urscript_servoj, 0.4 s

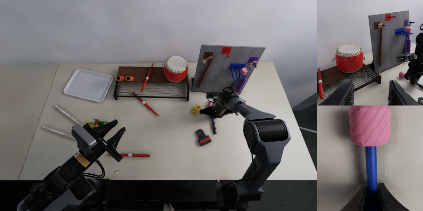R joints 7 115 -66 -1 43 6, 363 -266 14, 5 0 -100, 3 -100 1, 8. L joints -42 29 -24 19 7 -20, 185 148 327, 77 -63 -11, -63 -77 -2, 31. Camera 0 0 850, 45 3 -89, 2 -100 -2
servoj([0.1215, 2.0157, -1.1543, -0.0135, 0.7431, 0.0995]) # right
rq_move(233) # right
servoj([-0.7378, 0.5041, -0.4188, 0.3387, 0.1163, -0.3406]) # left
rq_move(172) # left

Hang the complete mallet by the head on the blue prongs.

servoj([0.1163, 1.9369, -1.1826, -0.0051, 0.8298, 0.0891]) # right
rq_move(255) # right
rq_move(171) # left
